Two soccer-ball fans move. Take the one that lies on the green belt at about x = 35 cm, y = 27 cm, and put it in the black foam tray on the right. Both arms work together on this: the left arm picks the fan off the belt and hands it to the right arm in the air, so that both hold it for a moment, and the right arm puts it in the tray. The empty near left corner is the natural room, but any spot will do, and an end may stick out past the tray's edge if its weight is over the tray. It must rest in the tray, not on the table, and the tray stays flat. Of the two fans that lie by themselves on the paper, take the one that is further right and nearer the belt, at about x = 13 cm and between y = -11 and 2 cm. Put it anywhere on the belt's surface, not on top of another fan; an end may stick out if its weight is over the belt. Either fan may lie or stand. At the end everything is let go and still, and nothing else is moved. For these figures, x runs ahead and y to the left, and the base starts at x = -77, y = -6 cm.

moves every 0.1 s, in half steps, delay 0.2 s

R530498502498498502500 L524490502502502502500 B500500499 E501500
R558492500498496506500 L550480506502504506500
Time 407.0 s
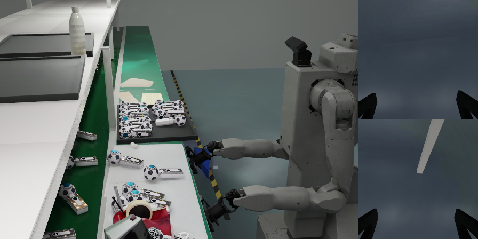C520 R506772779420560502492486599089e659743781 L517772637421560488494512599089e669743656 E500536

R578498502495496508500 L566482505502504506500
R580496502496496506500 L560476500502502504500
R574482500496496506500 L544458499504504504500
R568472497497494508500 L530440500504504506500
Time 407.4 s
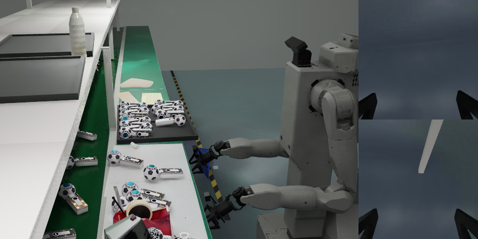C520 R517771780418557500491487599089e670743783 L525767638419558489495511599089e676743655 E500536

R563444495495494510500 L519420493501504508500
R563422495495494510500 L515410493503506508500
R541398491495494512500 L509402493503506510500
R521390486493494510500 L503402488503504510500
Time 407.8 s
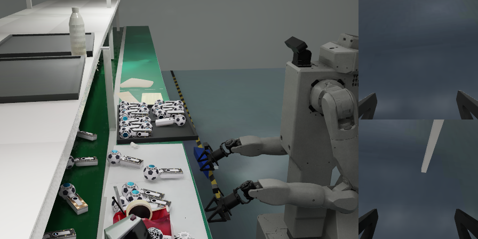C520 R530764780415553496489490599089e684740785 L530754637416554493497508600089e682742653 E500536

R505384486493494510500 L502402494503506510500
R497378486495494514500 L500400496503506510500
R495380486495494514500 L498396494503506512500
R495380484495492512500 L498398494503506510500e479496464
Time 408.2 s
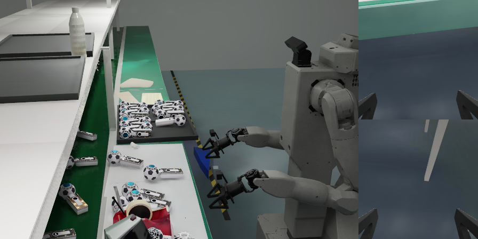C520 R535744779412547491486493599089e689739787 L531735635413549497500505600089e681742648 E500536

R495376486495492512500 L500398494503506510500e475496460
R495376488495494514500 L501396492501506512500
R497376488493494514500 L502396494501504512500
R499378484493494514500 L502398502503506510500
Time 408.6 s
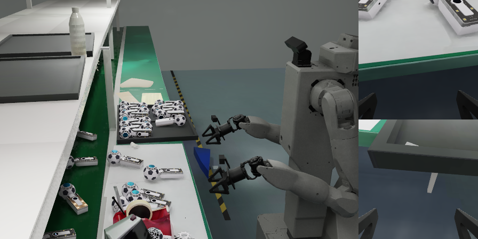C520 R535722777410541486483496598089e684740788 L531715634410543502503503600089e677741642 E500536

R499376488495494514500e440506520 L502396504503506510500e484458362
R499376486495492514500e435496565 L504390498501508510500e485438328
R498376494497494514500 L506376496499508510500e476430334
R500376494499494514500 L508360501501510512500e465426347
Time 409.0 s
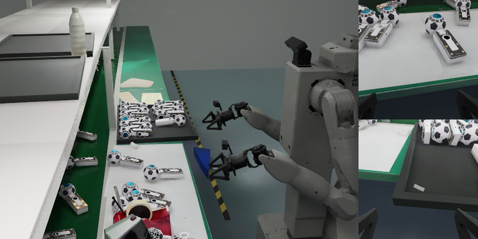C520 R535699774408534480479500598089e675741792 L531698633407537505506500600089e672738631 E500536

R503412492499494510500e446466610 L506390502499508510500e470444387
R503440492502496506500e463478569 L504430502498504506500e481462428
R500466494504496504500 L502470500
R500490494 L502496502
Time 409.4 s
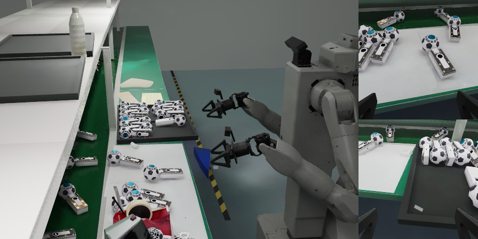C520 R535683775406528478478501597089e667737809 L532682633406532509509500600089e669730612 E500536

R500500494 L502506506
R500498494 L502506506
R502498494 L502504504
R502498494 L502504504
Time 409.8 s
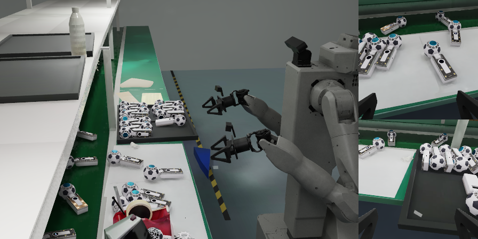C520 R535680774406526478477500597089e664735813 L532679632405531508509502600089e667727607 E500536

R500498496
hold
hold
hold
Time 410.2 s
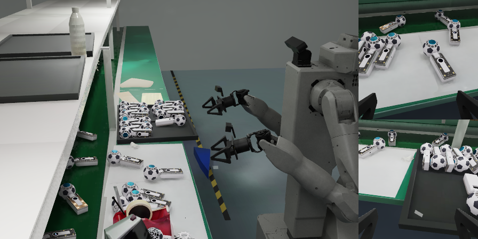C520 R535680774406526477477500597089e664735813 L532679633406532508509501600089e668728608 E500536

hold
B505501500
B510502500
B514502500
B518503500
B519503500
B519503500
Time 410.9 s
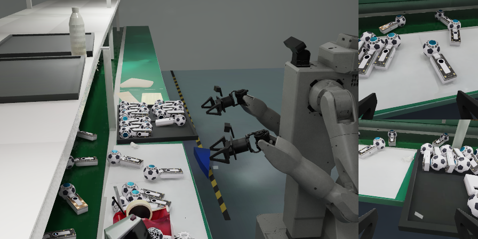C520 R533680774406526477476500597089e662735813 L530679633406532508509501600089e666728607 E500536

B520504500
B520504500
B520504500
B520504500
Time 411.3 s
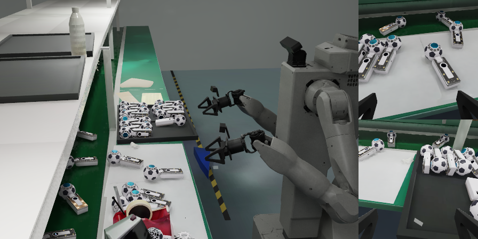C520 R528680773406526477476500597089e658735812 L526679632406532508509501600089e661728607 E500536

B519504500
B519503500
B519503500
B520503500
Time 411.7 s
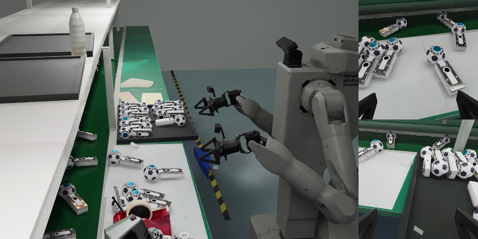C520 R523680772406526477476500597089e653735811 L521679631406532508509501600089e656728606 E500536

B520504500
B520504500
B520504500
B519504500
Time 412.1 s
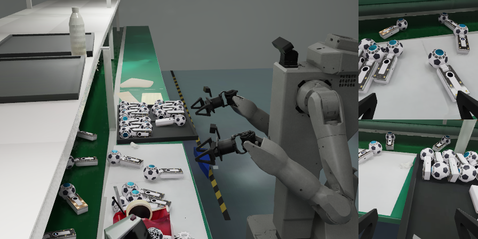C520 R518680771406526477476500597089e648735810 L516679630406532508509501600089e652728605 E500536

B519504500
B519504500
B519503500
B520503500
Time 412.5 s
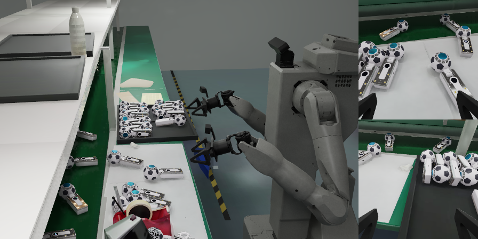C520 R514680770406526477476500597089e643735809 L511679629406532508509501600089e647728604 E500536

B520503500
B520504500
B520504500
B520504500
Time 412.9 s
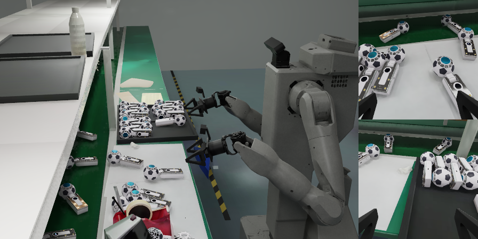C520 R509680769406526477476500597089e638735808 L506679628406532508509501600089e642728603 E500536

B520504500
B519504500
B519504500
B519504500
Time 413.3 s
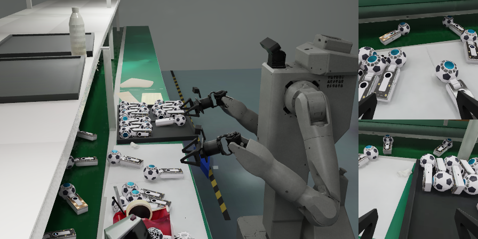C520 R504680768406526477476500597089e633735807 L502679627406532508509501600089e637728602 E500536

B519503500
B520503500
B520503500
B520504500
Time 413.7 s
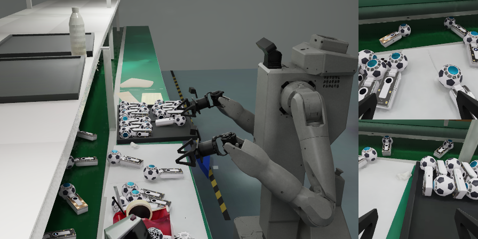C520 R499680767406526477476500597089e629735806 L497679626406532508509501600089e632728600 E500536

B520504500
B520504500
B520504500
B519504500
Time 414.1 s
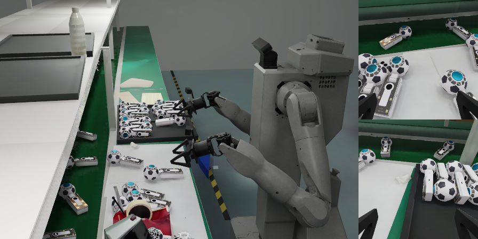C520 R494680766406526477476500597089e624735805 L492679625406532508509501600089e628728600 E500536

B519504500
B519503500
B519503500
B520503500
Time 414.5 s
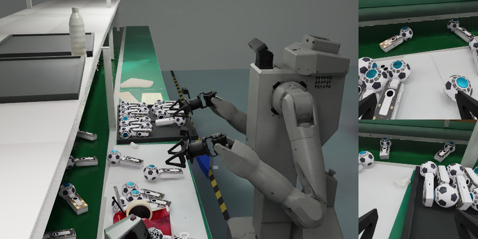C520 R489680764406526477476500597089e619735804 L487679623406532508509501600089e623728598 E500536

B520504500
B520504500
B520504500
B519504500
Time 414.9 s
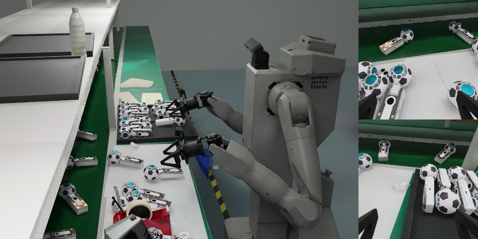C520 R485680764406526477476500597089e614735803 L482679623406532508509501600089e618728598 E500536

B519504500
B519504500
B520503500
B520503500
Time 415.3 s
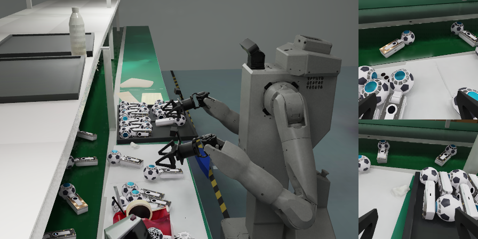C520 R480680762406526477476500597089e609735802 L478679621406532508509501600089e613728596 E500536

B520503500
B520504500
B519504500
B519504500
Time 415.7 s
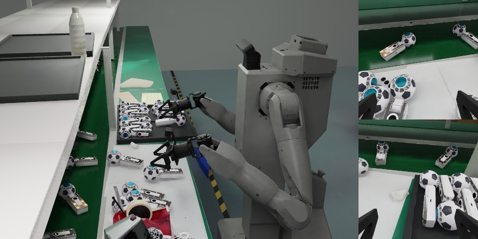C520 R475680762406526477476500597089e605735801 L473679621406532508509501600089e608728596 E500536

B519504500
B520504500
B520504500
B520503500
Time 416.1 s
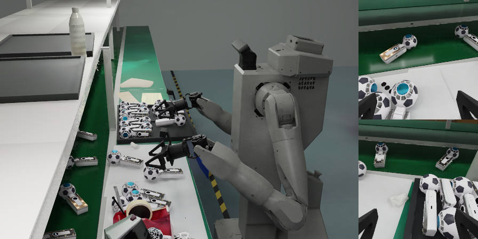C520 R470680760406526477476500597089e600735800 L468679619406532508509501600089e603728594 E500536

B520503500
B520503500
B519504500
B519504500
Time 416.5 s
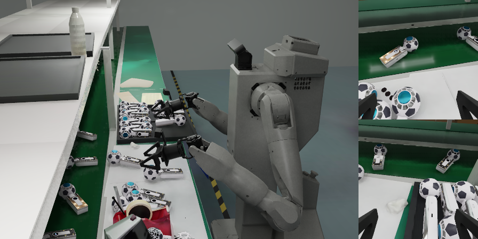C520 R465680760406526477476500597089e595735799 L463679619406532508509501600089e599728593 E500536

B519504500
B515503500
B510502500
B505502500
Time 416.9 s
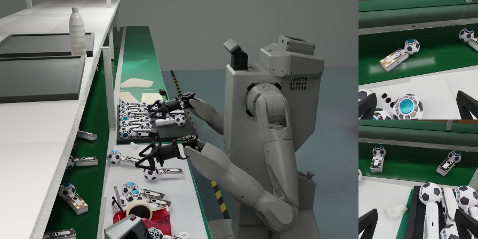C520 R461680758406526477476500597089e591735798 L458679617406532508509501600089e594728593 E500536

hold
hold
hold
L477504480495510492500
L455508463489520481500
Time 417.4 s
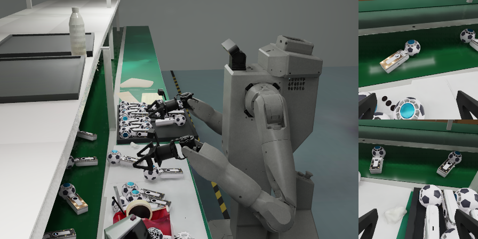C520 R459680758406526477476500597089e589735798 L457679617406532508509501600089e592727591 E500536

L455502457489516483500e469400373
L446496446485518481500e462376363
L438506445484524475500e454352358
L446504450486520479500e461360377
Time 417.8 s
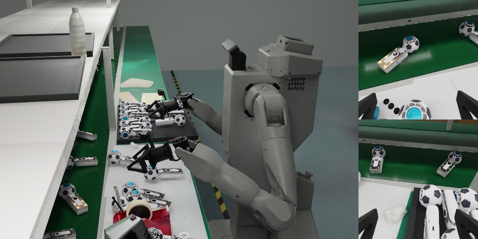C520 R459680758406526477476500597089e589735798 L452681614409539515518502598089e589718580 E500536

L437500435482522477500e453334374
L427502428480528472500e441316379
L437500431484522477500e447330398
L428496418482524475500e434330411
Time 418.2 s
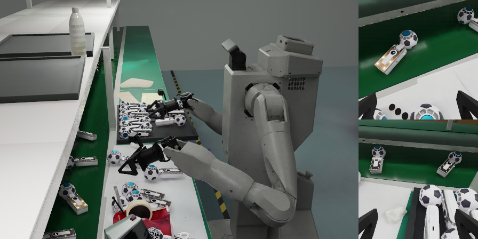C520 R459680758406526477476500597089e589735798 L445684611416549523529505595089e583703565 E500536

L421496410480526470500e421340432
L430494419482522475500e428364448
L421500410478526470500e409374463
L409506405477532464500e387380478
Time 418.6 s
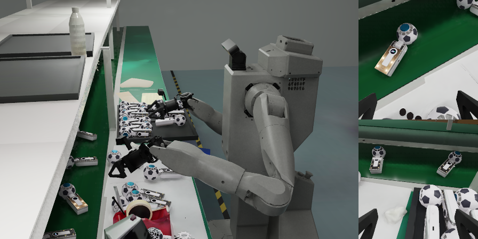C520 R459680758406526477476500597089e589735798 L438686606424559529540507591089e576687555 E500536

L415504405478528466500e395390482
L403510398475532462500e372390494
L390514391473538456500e349388509
L401512398475534460500e365396508
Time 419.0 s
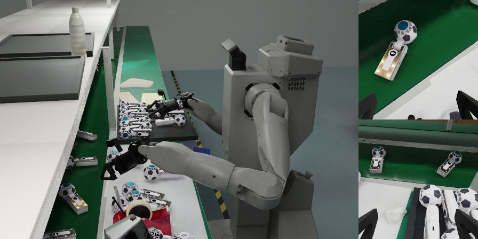C520 R459680758406526477476500597089e589735798 L431688604431565533549507587089e569680554 E500536

L411510405477530462500e371400510
L401514404473534458500e352400523
L395518404471536456500e339400536
L393520408471538456500e332402546
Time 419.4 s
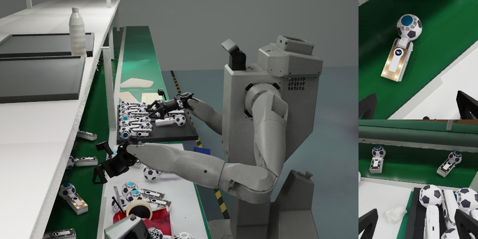C520 R459680758406526477476500597089e589735798 L426691599439571535555507583089e561675554 E500536

L406516419473534458500e346408543
L410514423473534460500e348410549
L415510429473532462500e354414551
L421506434475528464500e362418554
